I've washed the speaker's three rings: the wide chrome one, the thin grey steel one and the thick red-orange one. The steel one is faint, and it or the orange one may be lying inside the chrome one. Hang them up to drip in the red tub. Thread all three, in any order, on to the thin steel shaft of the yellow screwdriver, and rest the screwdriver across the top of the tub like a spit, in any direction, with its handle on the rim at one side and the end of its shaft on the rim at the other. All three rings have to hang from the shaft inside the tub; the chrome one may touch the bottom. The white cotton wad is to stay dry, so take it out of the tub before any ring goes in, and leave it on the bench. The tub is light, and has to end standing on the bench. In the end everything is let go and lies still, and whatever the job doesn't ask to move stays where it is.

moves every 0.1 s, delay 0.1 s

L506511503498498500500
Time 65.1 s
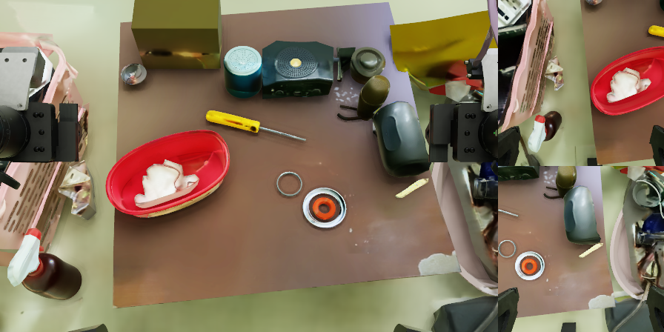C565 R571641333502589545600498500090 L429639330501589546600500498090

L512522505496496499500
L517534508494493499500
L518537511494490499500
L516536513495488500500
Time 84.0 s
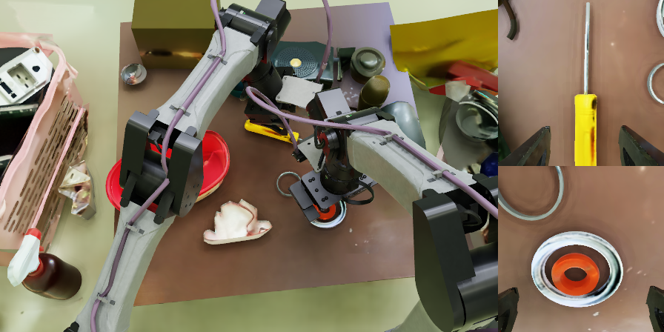C565 R535706332501600499587499550090 L518697369542589485468500405046

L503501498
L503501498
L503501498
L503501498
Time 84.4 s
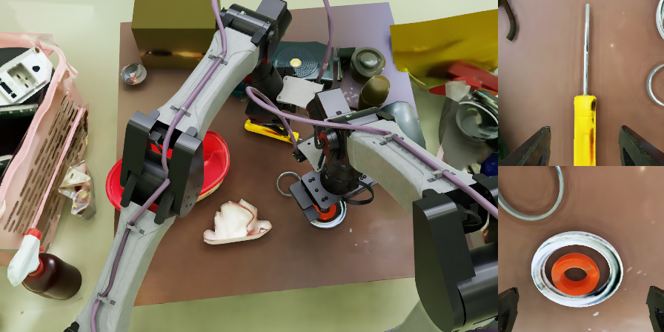C565 R535706332501600499587499550090 L518697369542589485468499405046

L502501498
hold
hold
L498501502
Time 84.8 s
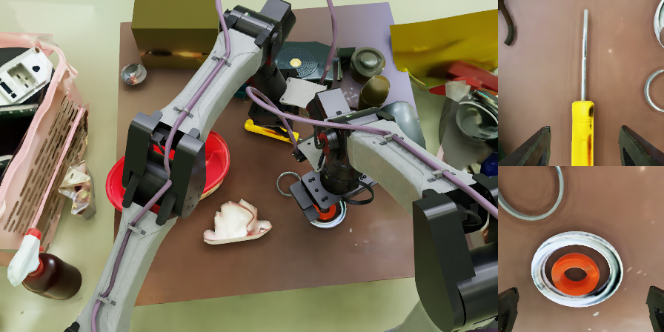C565 R535706332501600499587499550090 L519697368542589485468498405046

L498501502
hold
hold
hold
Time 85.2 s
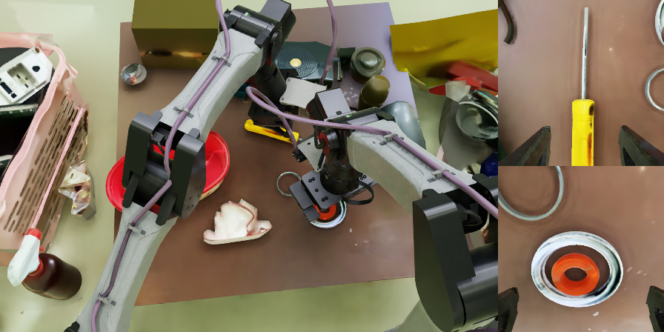C565 R535706332501600499587499550090 L519697368541590485469499405046

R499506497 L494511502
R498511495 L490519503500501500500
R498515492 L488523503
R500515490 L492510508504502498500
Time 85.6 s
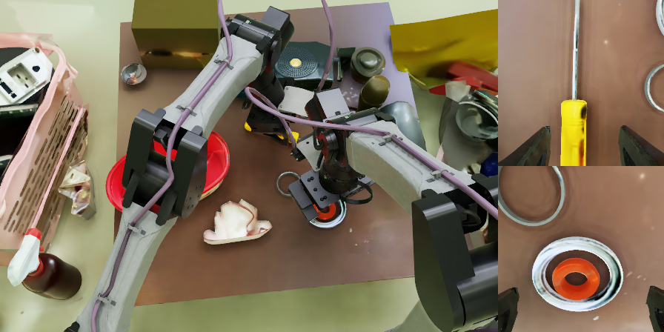C565 R535706332501600500586499551090 L518704366539590481468494405046

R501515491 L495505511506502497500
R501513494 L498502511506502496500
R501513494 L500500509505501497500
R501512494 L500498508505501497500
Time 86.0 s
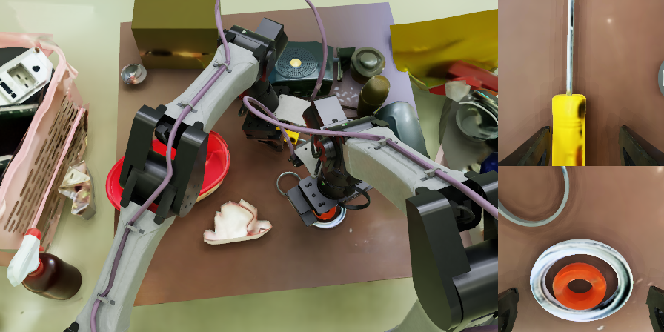C565 R534710331501600500586499551090 L516710366539590481468494406046

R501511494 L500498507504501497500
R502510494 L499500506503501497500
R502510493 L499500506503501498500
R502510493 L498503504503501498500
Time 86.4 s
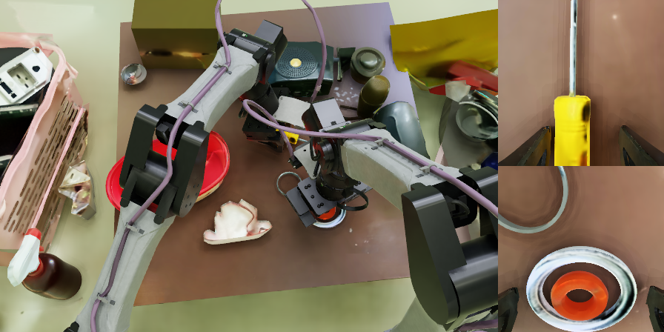C565 R534712332501600501586499551090 L516711367540590482467495406046

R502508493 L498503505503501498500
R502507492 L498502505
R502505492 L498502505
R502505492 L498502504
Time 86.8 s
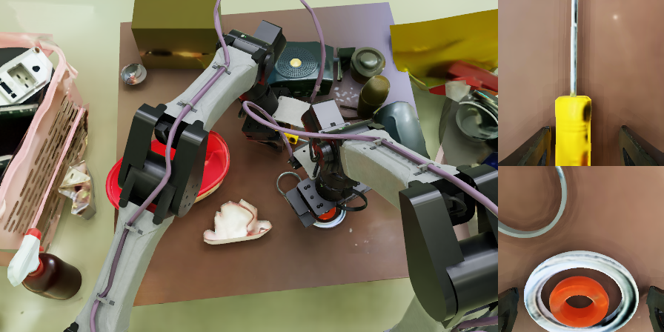C565 R534713332501600501586499551090 L516711367541590483467497406046

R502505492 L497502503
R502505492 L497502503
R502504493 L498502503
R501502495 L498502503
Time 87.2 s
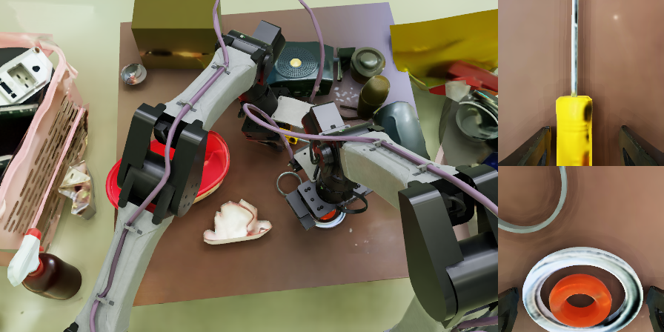C565 R535714331501600500586499551090 L516711367541589483466497406046

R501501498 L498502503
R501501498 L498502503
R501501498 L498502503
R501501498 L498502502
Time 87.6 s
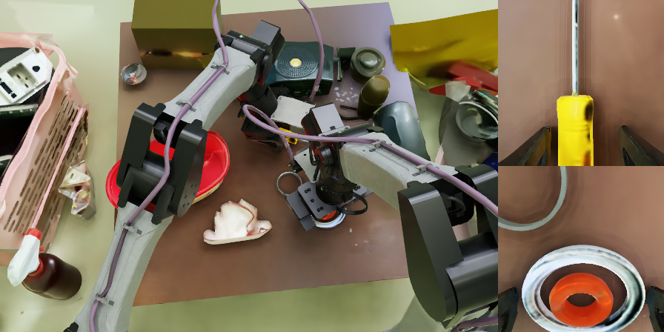C565 R535714331501600500586499550090 L516711367542589483466498406046

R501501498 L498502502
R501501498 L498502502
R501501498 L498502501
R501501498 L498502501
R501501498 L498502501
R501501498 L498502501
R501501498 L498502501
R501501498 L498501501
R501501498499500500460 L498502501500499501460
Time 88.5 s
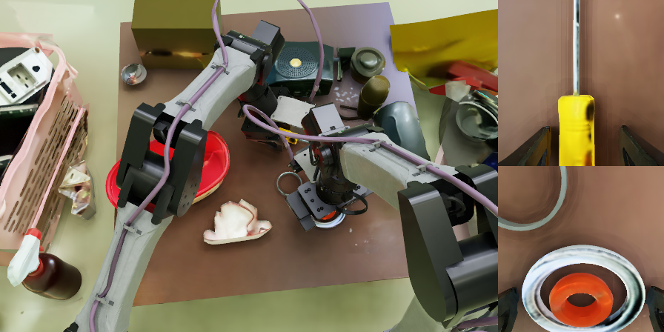C565 R535714331501600500586499550090 L516711368542589483466499406046

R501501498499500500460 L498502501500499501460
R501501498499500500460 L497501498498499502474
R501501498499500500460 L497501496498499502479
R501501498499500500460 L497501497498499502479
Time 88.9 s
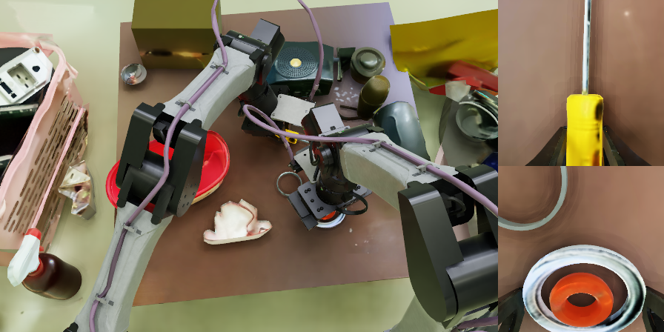C565 R535714331501600500586499550080 L517711369542589486466501406022

R501501498 L498501497498500502479
R500488498 L498488496
R500474498500499500490 L499476496
R498470496502495504490 L497462495498499500490
R495467499507492508490 L499450494499499497490
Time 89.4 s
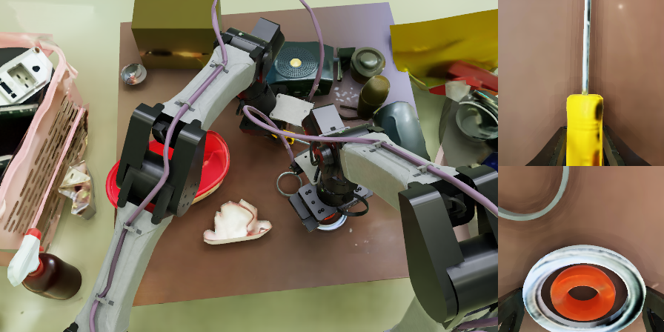C565 R535713329502600497586500550080 L515710369539591485466499406022

R491468503510490511490 L499447492499499496490
R489475501510488513490 L492447484500498494490
R488480502510487513490 L486445478502496491490
R487482504510486514490 L482447473504495490490
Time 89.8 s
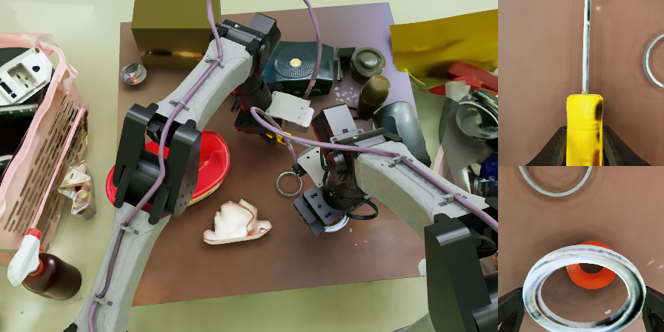C565 R534707326494600502582503557080 L511705364536591480468492406022

R486480506512486514490 L484452478506495487490
R485479508513486515490 L488460482507495485490
R485478508514486515490 L489467480506495485490
R485478508514485516490 L489469478506495485490
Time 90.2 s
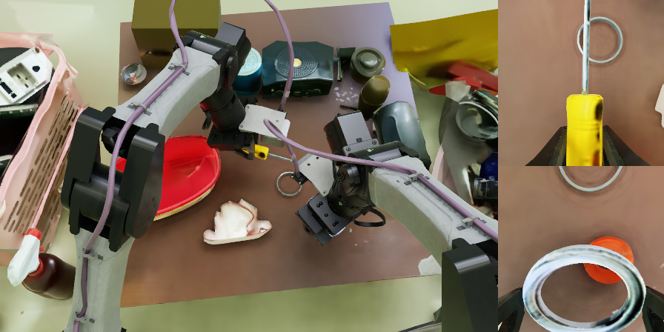C565 R532705324483598506575509565080 L499698353538590481474491404022

R484478508514485516490 L489467478506495485490
R484478508514485516490 L490466480507496485490
R484477508514485516490 L489466480506496485490
R484477508515485516490 L488469478506496485490
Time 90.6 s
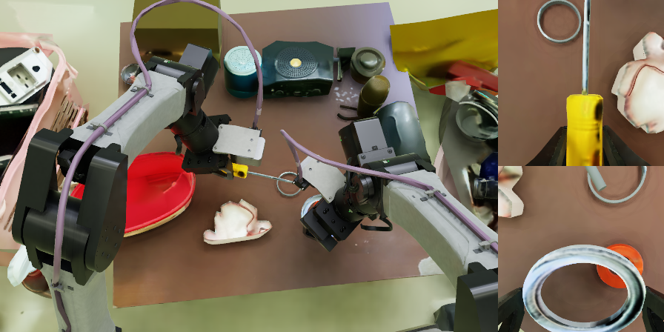C565 R530702323471595510567513574080 L490696342543589484480492402022

R484477507515485516490 L487471476505496486490
R484476506515485516490 L486471475506497486490
R484475506515484516490 L486471475506498486490
R484475506515485516490 L487473476506498486490
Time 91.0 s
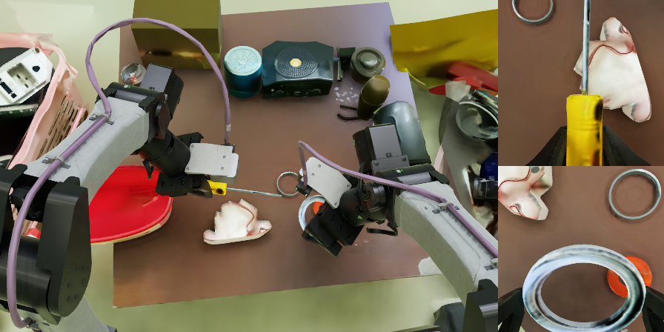C565 R528700322458590512557515581080 L481693332548587487488492401022

R483474505516483517490 L489474477506499486490
R483474504516483518490 L492476479505500487490
R485475504515485516490 L498477483504501488490
R484473503516484517490 L505479490504502489490
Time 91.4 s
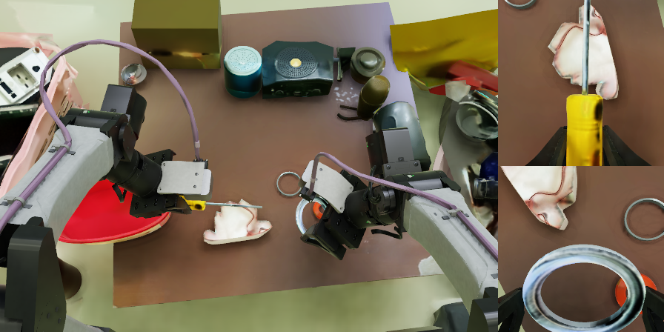C565 R525697321446583513545516588080 L473690325553585492493495400022

R483471502517482519490 L510481495504503490490
R483470501518482520490 L511482498504503491490
R483471500517482519490 L511482499504502491490
R484474498515484517490 L511482499503502491490
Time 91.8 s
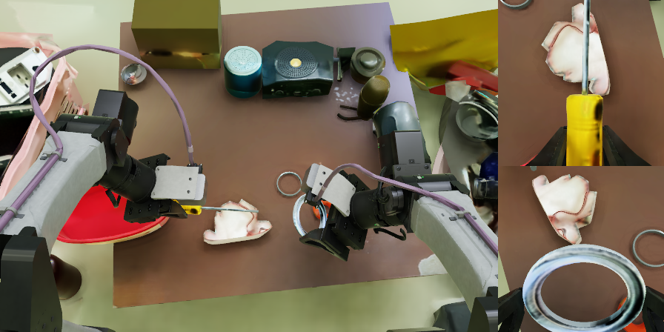C565 R523693320433573512531512594080 L472690323554584492492495400022

R486475498513486516490 L511482499503502491490
R488477498512487515490 L510484499503501492490
R488479497510488515490 L508488500503501494490
R488479497510488514490 L505492501502500496490
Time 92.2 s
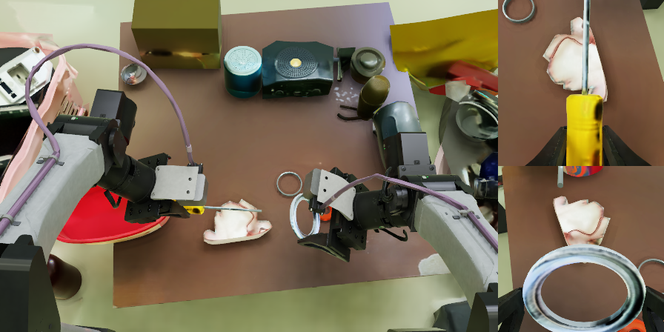C565 R520689318424564510518506598080 L474686323558581493491498400022

R491481499508491511490 L503497501
R493482501507494509490 L501499501
R495483504506496507490 L500500502
R495484505505498506490
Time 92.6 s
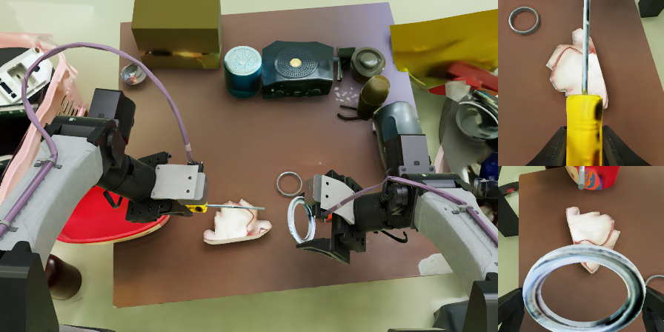C565 R518688317419558507511503599080 L475685323560580494490499400022

R496485505504498505490
R496485505504499505490
R497486505504499504490
R498489505503499503490
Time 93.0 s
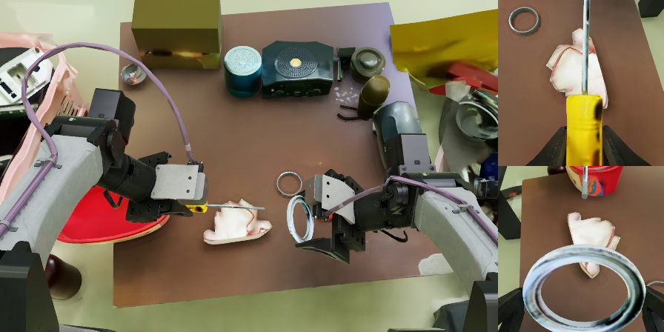C565 R518686317418556506510503600080 L475685323560580494490499400022

R499493503
R499496502
hold
hold
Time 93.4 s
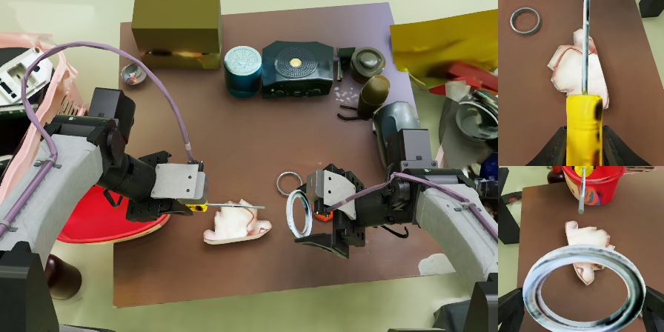C565 R517684318416554507509501600080 L475685323560580494490500400022

hold
R490495500
R481490501
R473486503
R471486506
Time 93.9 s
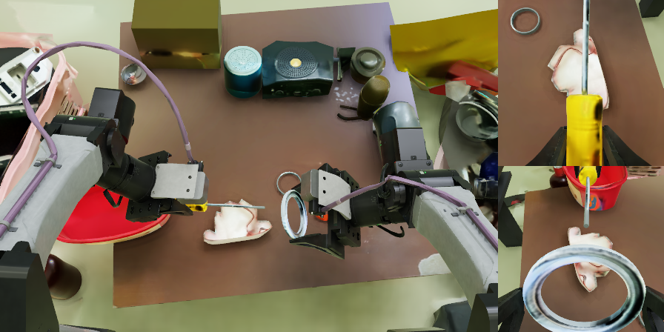C565 R513682317416553506507500600080 L475685323560580494490500400022

R467496510500504498490
R466504514500505497490
R467509516501506497490
R481511515500507497490
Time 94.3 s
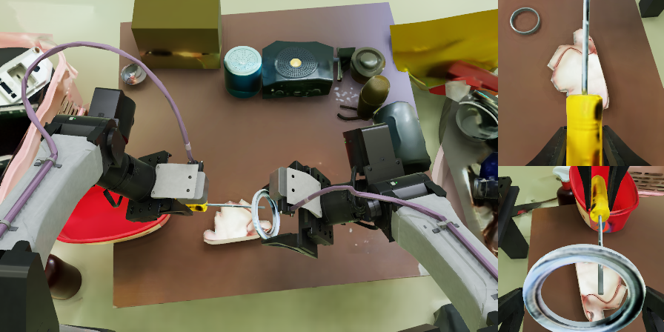C565 R502678316415553503503501600080 L475685323560580494490500400022

R485515515500507497490
R487517514500507497490
R485518511500505497490
R487517510501505498490
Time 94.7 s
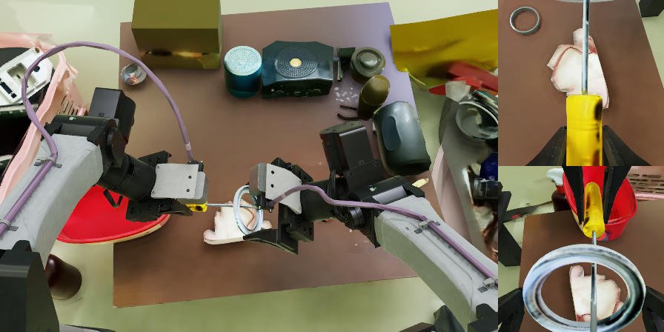C565 R495680318415553504506502600080 L475685323560580494490500400022

R490515511502505498490
R492514509502504498490
R492513509502504498490
R492513508502504498490
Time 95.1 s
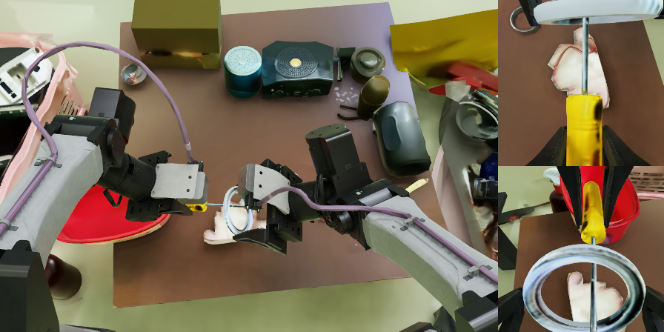C565 R492682319415553504507502600080 L475685323560580494490500400022

R492513508502504498490
R494512507501504497490
R497511507501504497490
R499509507502504498490
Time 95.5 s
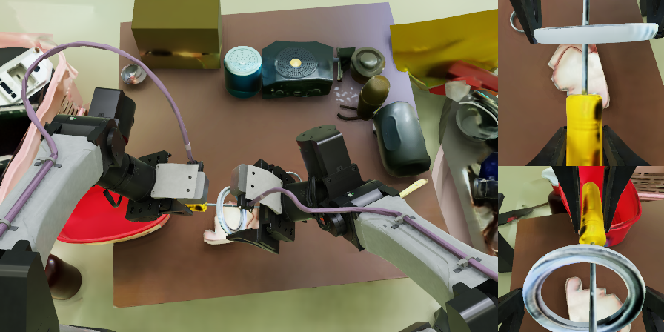C565 R490684319415553505507502600080 L475685323560580494490500400022

R500508507502503498490
R500508506502503498490
R500509505502503498490
R500508504501503498490
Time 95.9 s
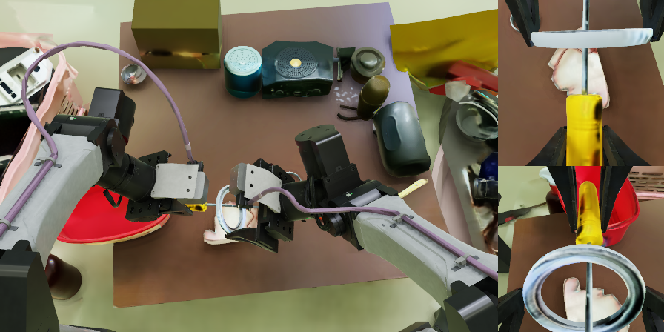C565 R490684320416553506508502600080 L475685323560580494490500400022

R500505503
R500502502
hold
hold
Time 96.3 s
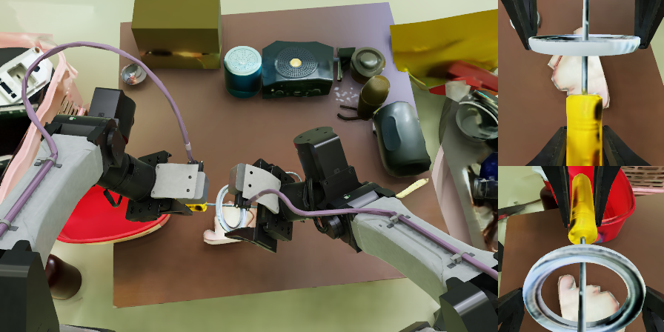C565 R490686321417555508510501599080 L475685323560580494490500400022

hold
hold
R500500499500499500514
R500500499500499500510
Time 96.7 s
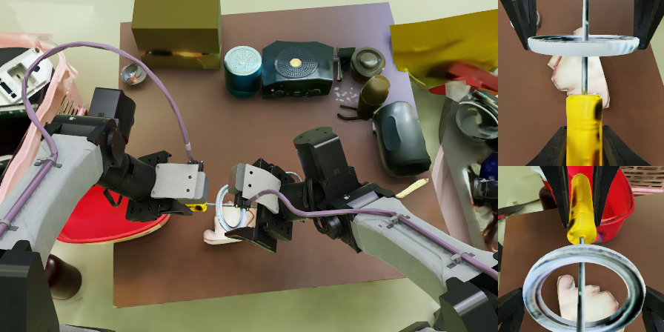C565 R490686321417555509511501599080 L475685323560580494490500400022

R500500499500499500510
hold
hold
hold
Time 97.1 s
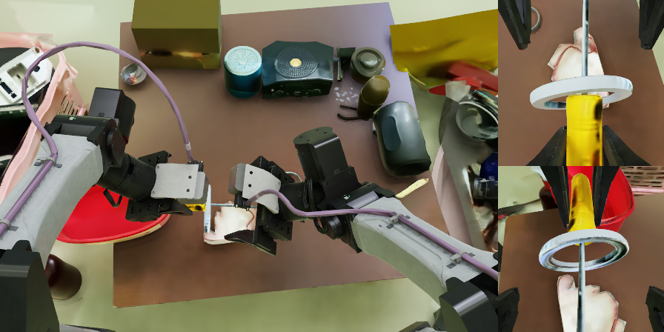C565 R490686321417555509511501599089 L475685323560580494490500400022

R514497497500499498500
R528494495499500496500
R540490494499500490500
R545485493499500486500
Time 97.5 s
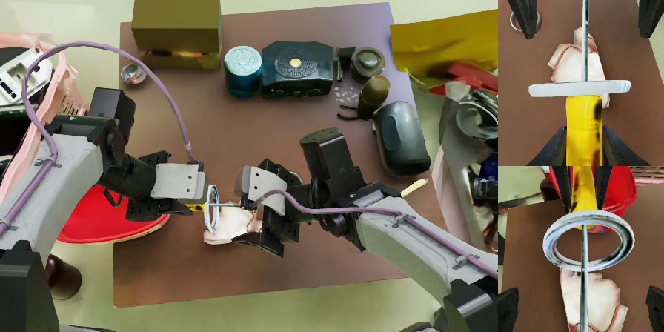C565 R495687320419558508511502599089 L475685323560580494490500400022

R536485492499498485500
R539491490497499480500
R545497489495500476500
R537498491495500480500
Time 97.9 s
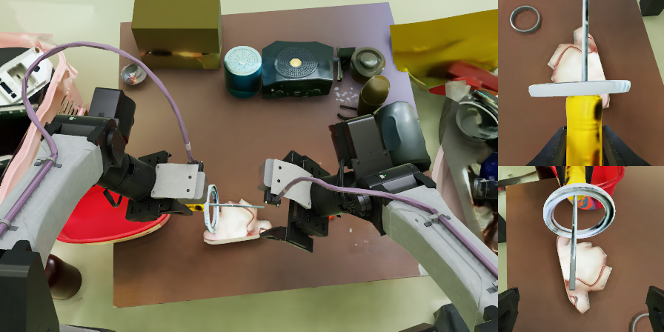C565 R506682321428568509512500599089 L475685323560580494490500400022

R528504502495500478496
R518511512495500476500
R512517524495501472492
R510520531495502470494
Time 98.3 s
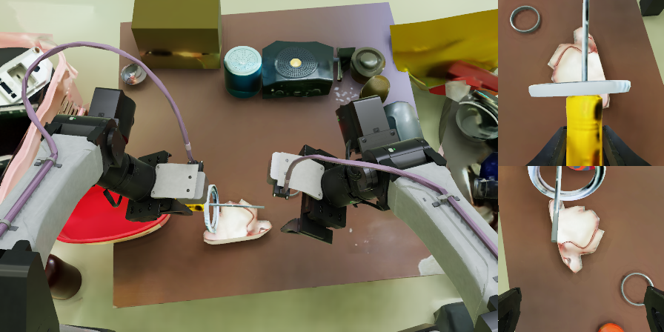C565 R513684324443582506512501599085 L475685323560580494490500400022

R511520534495504470491
R512519536496505469494
R514524533496506469493
R516527528496505471495
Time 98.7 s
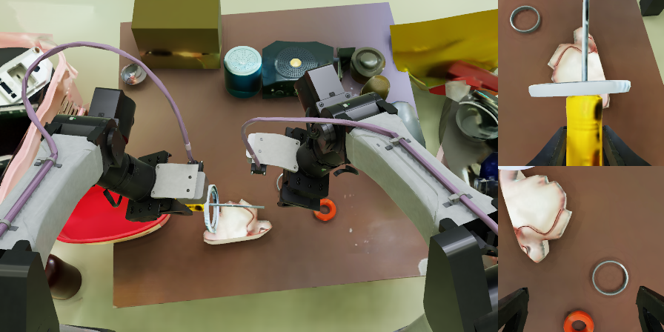C565 R512690336468595503512501599074 L475685323560580494490500400022

R517523519496505476500
R518522511497505481500
R516519506498504486500
R514518504499503489500
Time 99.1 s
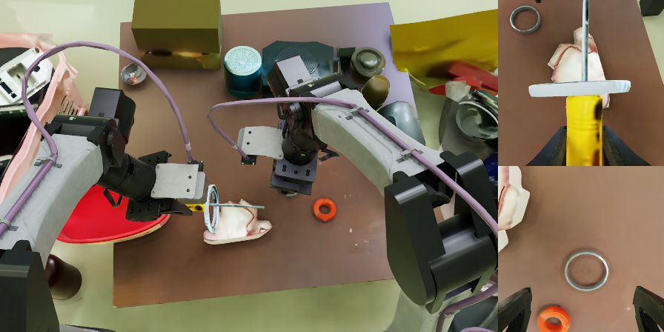C565 R515699342488599501515501599071 L475685323560580494490500400022

R511517504499502491500
R509515505500502492500
R507514504500502494500
R506512504500502494500
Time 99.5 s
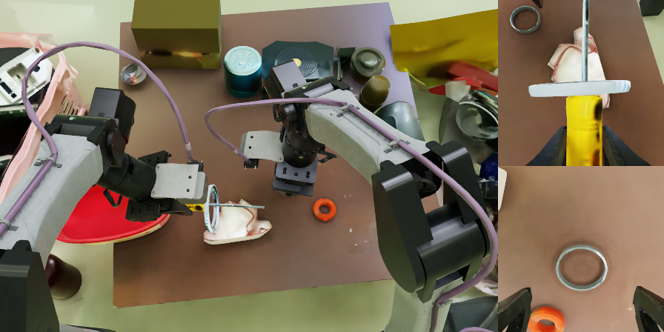C565 R518704343495600500515500599071 L475685323560580494490500400022

R506511503500502495500
R506511502499502495500
R506511502499502495500
R506510501499502495500
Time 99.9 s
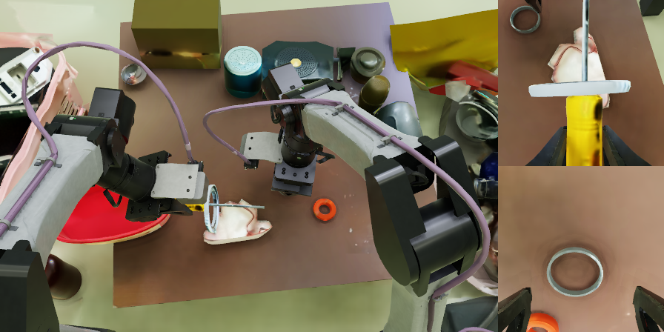C565 R518707344498600501516500599071 L475685323560580494490500400022

R505507500499501496500
R504504500500501497500
R504502499500501497500
R504502499499501497500
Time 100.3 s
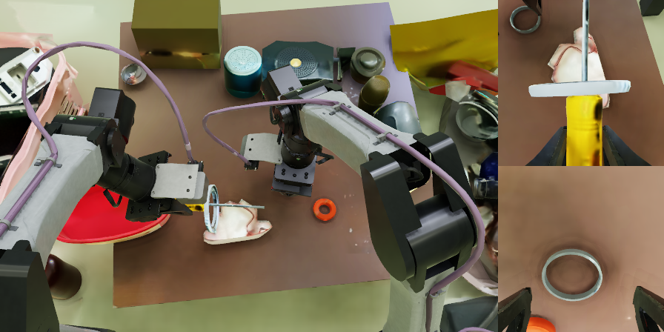C565 R519708345499600501516499599071 L475685323560580494490500400022

R504502498499501497500
R503502498
R503502498
R502501498
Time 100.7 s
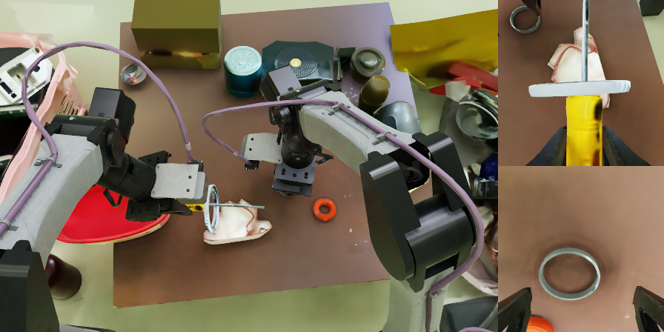C565 R519709345501600501517499599071 L475685323560580494490500400022

R502500498
R501500498
hold
hold
